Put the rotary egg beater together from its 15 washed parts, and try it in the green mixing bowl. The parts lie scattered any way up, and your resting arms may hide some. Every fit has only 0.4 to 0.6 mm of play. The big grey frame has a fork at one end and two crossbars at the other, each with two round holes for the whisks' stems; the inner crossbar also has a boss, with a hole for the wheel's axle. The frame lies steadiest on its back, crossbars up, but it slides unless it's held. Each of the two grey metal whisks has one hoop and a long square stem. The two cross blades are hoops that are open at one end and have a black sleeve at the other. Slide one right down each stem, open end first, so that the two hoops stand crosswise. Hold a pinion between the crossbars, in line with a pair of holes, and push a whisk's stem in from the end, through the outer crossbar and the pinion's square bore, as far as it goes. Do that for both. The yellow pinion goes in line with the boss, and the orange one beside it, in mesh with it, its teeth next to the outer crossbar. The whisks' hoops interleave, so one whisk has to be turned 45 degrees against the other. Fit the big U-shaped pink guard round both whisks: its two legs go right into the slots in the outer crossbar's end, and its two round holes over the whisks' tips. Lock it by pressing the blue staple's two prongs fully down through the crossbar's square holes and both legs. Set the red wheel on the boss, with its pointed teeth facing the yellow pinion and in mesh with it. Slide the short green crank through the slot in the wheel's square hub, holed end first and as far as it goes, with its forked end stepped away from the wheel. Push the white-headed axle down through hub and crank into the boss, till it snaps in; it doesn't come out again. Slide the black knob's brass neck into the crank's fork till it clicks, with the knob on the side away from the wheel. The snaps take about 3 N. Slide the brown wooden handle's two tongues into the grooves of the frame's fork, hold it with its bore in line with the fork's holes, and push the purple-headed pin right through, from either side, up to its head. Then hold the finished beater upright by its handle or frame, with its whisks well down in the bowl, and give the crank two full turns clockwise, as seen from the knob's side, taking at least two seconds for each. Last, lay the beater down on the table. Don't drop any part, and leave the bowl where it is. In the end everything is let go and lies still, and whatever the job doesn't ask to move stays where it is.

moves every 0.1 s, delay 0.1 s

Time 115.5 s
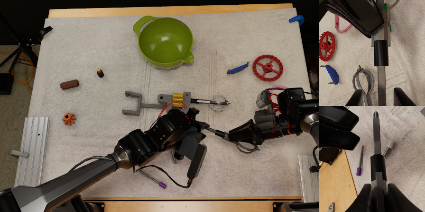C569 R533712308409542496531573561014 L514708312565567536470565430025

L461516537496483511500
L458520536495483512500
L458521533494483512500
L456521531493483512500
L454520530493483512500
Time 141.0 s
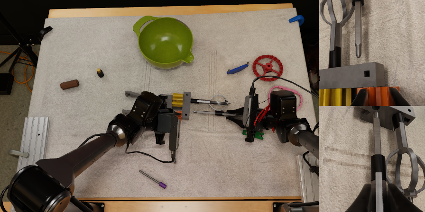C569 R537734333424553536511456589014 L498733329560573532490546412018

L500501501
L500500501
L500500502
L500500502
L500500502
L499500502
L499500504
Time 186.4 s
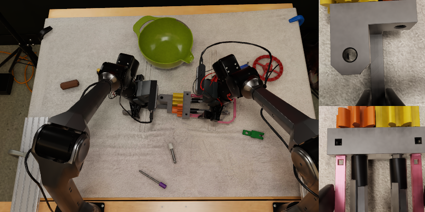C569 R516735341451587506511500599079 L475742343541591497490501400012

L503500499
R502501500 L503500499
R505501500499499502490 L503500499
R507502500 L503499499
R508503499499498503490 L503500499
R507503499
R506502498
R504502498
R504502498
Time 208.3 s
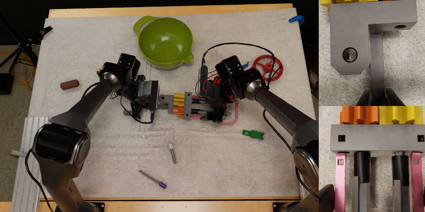C569 R518735340451587506510499599079 L476742343541591496490501401012

R497500502
R497500501
R497500501
R497500501
R497500501
R496500501
R496500501
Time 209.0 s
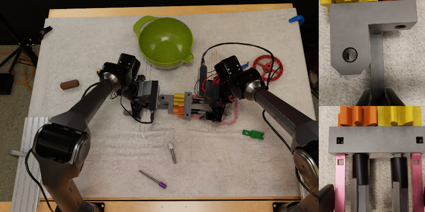C569 R517735340451587507511499599079 L476742343541591496490501401012

R497500500
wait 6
R499499500501500501490
hold
R498500500
hold
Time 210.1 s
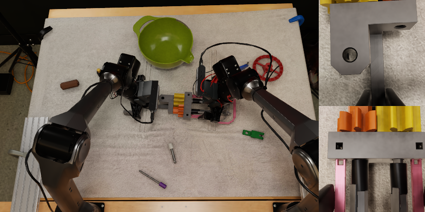C569 R516735340451587507510498599079 L476742343541591496490501401012

R498500500
R498500500
R498500500
R497500500
R497500500
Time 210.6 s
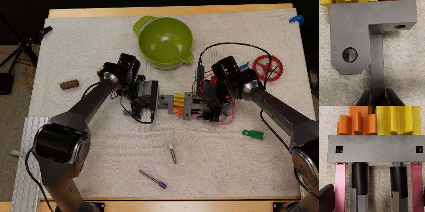C569 R515735340450586507511498599079 L476742343541591496490501401012

R497500500
R497500500
R497500500
R496499500
R496499500
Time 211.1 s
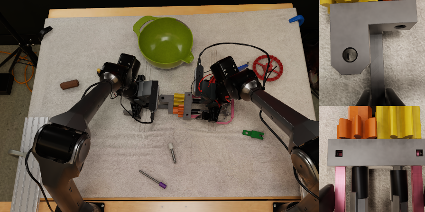C569 R515735340450586507511498599079 L476742343541591496490501401012

R496500500
R496500500
R496500500
R496499500
R496499500
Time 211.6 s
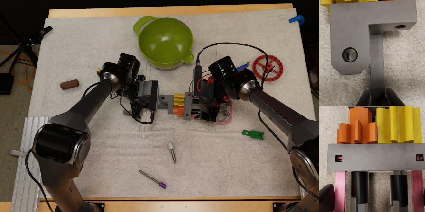C569 R514735340450586507511498599079 L476742343541591496490501401012

R495500500
R495500500
R495499500
R496500500
R496500500
R496499500
R496499500
R496499500
R500500500
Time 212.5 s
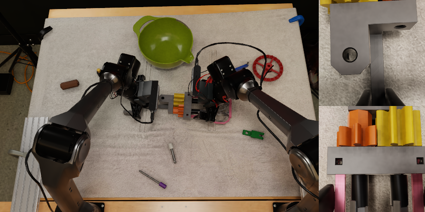C569 R513735340451587507511498599079 L476742343541591496490501401012

hold
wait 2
R500500500500500500514 L500499500500500500514
R500500500500500500512 L500499500500500500512
R500500500500500500510 L500499500500500500509
R503501501
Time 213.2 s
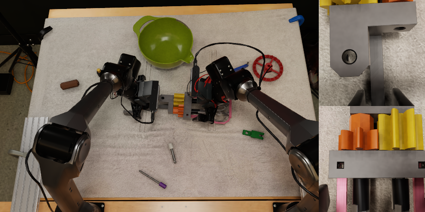C569 R512735340450587507510498599089 L476742343541591496490500401023

R508495502 L498496502
R510489501 L496493502
R515477501500501499500 L494487502
R519466500500502499500 L492481503
R522468506499507498500 L490473504
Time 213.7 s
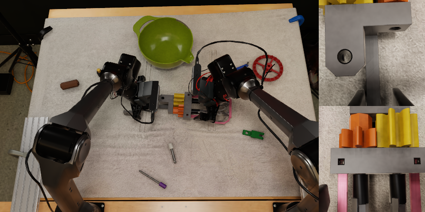C569 R514732340451587507511498599089 L476741342540591494490498401023

R523475512497511497500 L488468505503499499500
R524488519495517495500 L487467504503496499500
R526496523494522493500 L487469502503494499500
R528502525494524492500 L488473500503491499500
R529505526494525492500 L487477499503488500500
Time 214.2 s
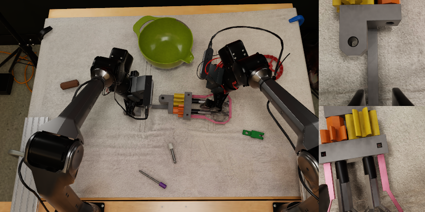C569 R520723347454588512528502596089 L472732342541591497494500400023

R530505525494525492500 L487481497502486500500
R531504525494525492500 L486483496502485500500
R532504524495525493500 L485484497503484500500
R532504524495526493500 L485484498504484500500
R533504523496526493500 L485484498504484501500
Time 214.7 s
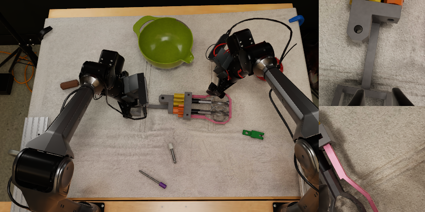C569 R530724357466592519558505581089 L468725340541591505512500401023

R533503522496526493500 L486484498504484501500
R534503521496525494500 L486483498504484500500
R533503519497523494500 L487484499504485500500
R527503513497518495500 L489487500503488500500
R524502510498515495500 L491490501503491501500
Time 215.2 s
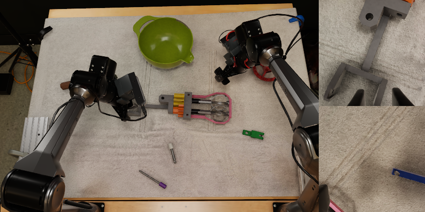C569 R540725366478594524581504558089 L464720338538591515532502405023

R522501508498513495500 L492492501503493501500
R521501507498512495500 L492492501503494500500
R519501506498511496500 L493492502503495500500
R517502505498510496500 L494492502503495500500
R514501503499507496500 L495494503503496501500
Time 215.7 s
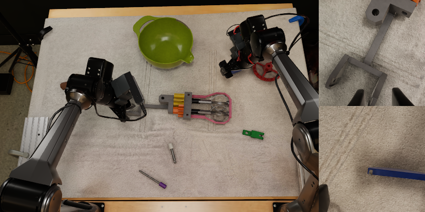C569 R545726370484595525589503545089 L462719337537591519539503408023

R514501502499506496500 L494494502503496501500
R515501502499507496500 L494494502503497501500
R516501503499508496500 L494493502503496500500
R515501502499506496500 L495494502503497500500
R513501501499504497500 L496495503503498500500
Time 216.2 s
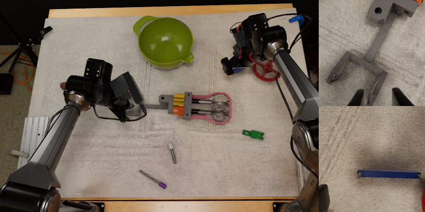C569 R548726372487596526592502539089 L462718336536591520542503410023

R510501500499503497500 L496495503503499501500
R509500499499502497500 L496495503
R508500499499502497500 L496495503
R508500498499502497500 L497496503
R507500499 L498498502
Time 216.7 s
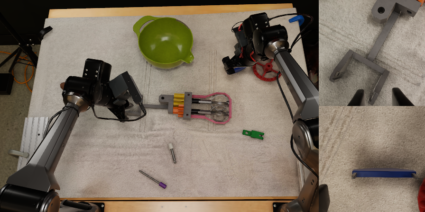C569 R549726372488596526593501537089 L461717337535591522544505410023

R505500499
R503500500
hold
hold
hold
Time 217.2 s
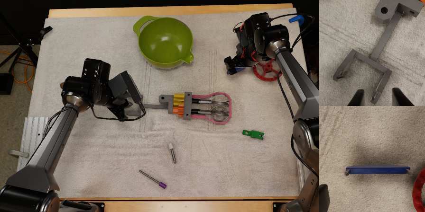C569 R551726372491596525593500536089 L461717337535591523544506410023

hold
R499510502
R498519504
R498524505
R498521503
R498519502
R498516503
R498515503
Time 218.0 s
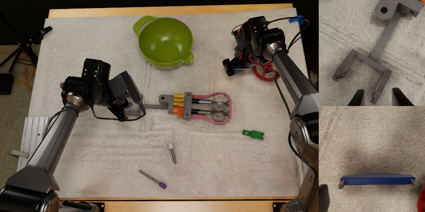C569 R550732373491596525594500535089 L461717337535591523544506410023

R498515502
R498514501
R498514501
R498514500
R498513500
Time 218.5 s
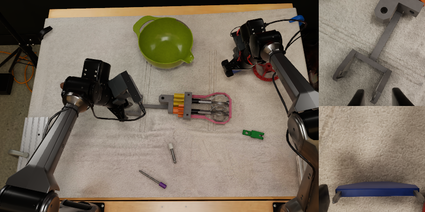C569 R550736375491596526594500535089 L461717337535591523544506410023

R498510499
R498507499
R499505498
R499505498
R498505498
R498505498
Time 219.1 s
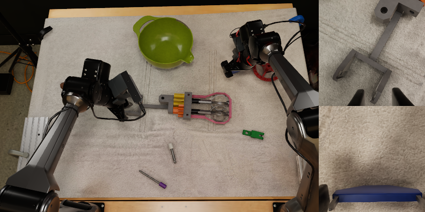C569 R550738375491596525594500535089 L461717337535591523544506410023

R499504499
R500502499
hold
hold
hold
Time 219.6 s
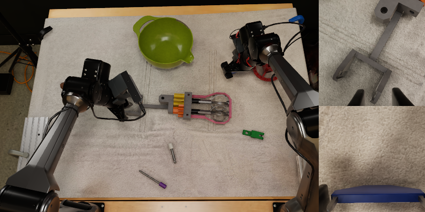C569 R550739375491596525594500535089 L461717337535591523544506410023

hold
R500500500501500500460
R500500500501500500460
R500499500501500500460
R500499500500500500460
R500499500500500500460
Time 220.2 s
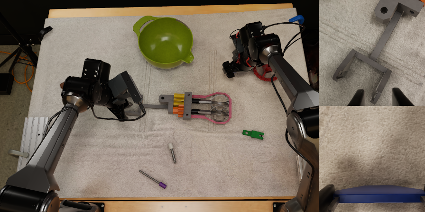C569 R550739375491596526594500535077 L461717337535591523544506410023

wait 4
R500493500 L502499500498498499509
R500486500 L503499499496497499509
R500472500 L505497499493494498505
R499458501 L507496499491491498500
R499463503 L507498499492492498500
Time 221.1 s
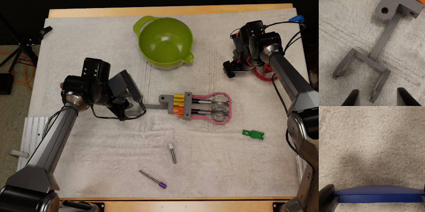C569 R550736374491597524594500535077 L461716337535591522548503412031

R497464501504498500490 L509499498490491498500
R496467498505496500490 L509500498487490498500
R492473493510491499490 L511498498485488497500
R488479491514487498490 L512498497484487497500
R485488488517484497490 L513497496484487496500
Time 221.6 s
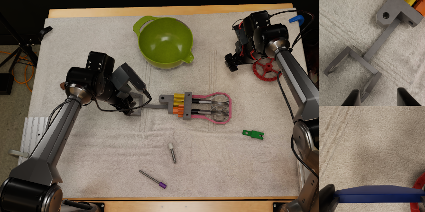C569 R549723373490595531592497539077 L463714337534593515560491420031

R484492490519483497490 L513497495484487496500
R484492490520482497490 L513497495484487496500
R484491491520482497490 L513497496484486496500
R484490491520482497490 L514497496484486496500
R483489491521483497490 L514496496484486496500
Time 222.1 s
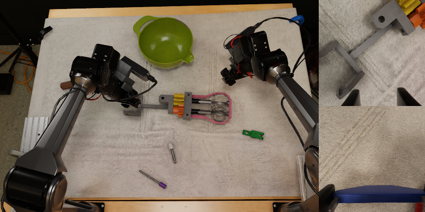C569 R544721367485586549581482557077 L467712336535594504573476436031

R483489491521483498490 L514496496483487495500
R483489491521483498490 L514496496483487495500
R483489491521482498490 L514496495483487496500
R482488490520482498490 L514496495484487496500
R481488489520482498490 L514496495484487496500
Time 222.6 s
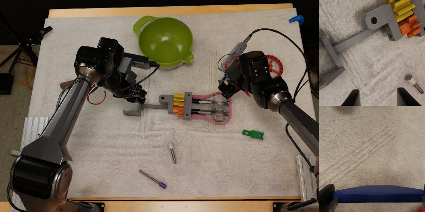C569 R539719362476572565566462565077 L471710336539592493582462458031

R480488488520481498490 L514496496484486496500
R480488487520481498490 L513496496484486496500
R480488487520481499490 L513496496484486496500
R480487487520481499490 L513496496483487496500
R480487487521481499490 L514495496483487496500
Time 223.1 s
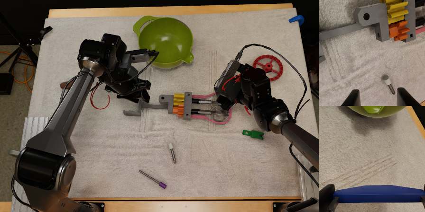C569 R533717357463556574548443567077 L474708335544588485587454483031

R480487486521481498490 L514495496483487496500
R480487485521480498490 L514495495484487496500
R480487485521480498490 L514495496484486496500
R480487485521481498490 L514495496484486496500
R480488484520481498490 L514495497484487496500
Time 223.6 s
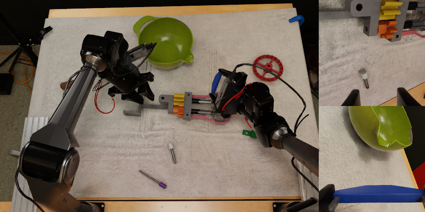C569 R527714351447538576530424558077 L478705334551583478586449509031

R481490484520481498490 L514495497484487496500
R481493483519481498490 L514495497484487496500
R481494482519481497490 L514495497483486496500
R481494482519481497490 L514495497484486496500
R481494482519481497490 L514494497484487496500
